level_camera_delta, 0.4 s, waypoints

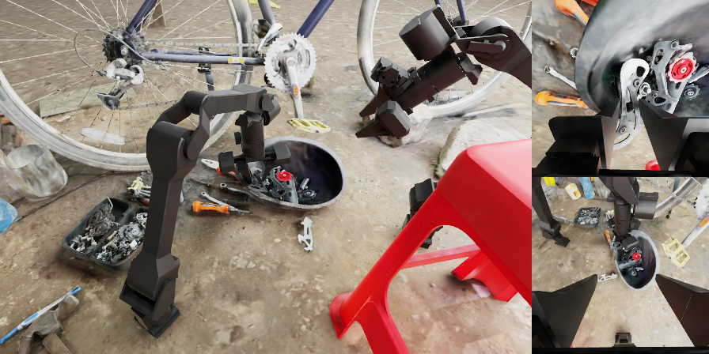R 208 323 558, -64 74 21, 31 0 95, 86. L -24 547 632, 4 100 -1, 98 -4 18, 24. Camera 632, 0 65 76, 100 0 0

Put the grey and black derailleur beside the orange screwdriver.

R500500500500500500501 L500494500500500500476
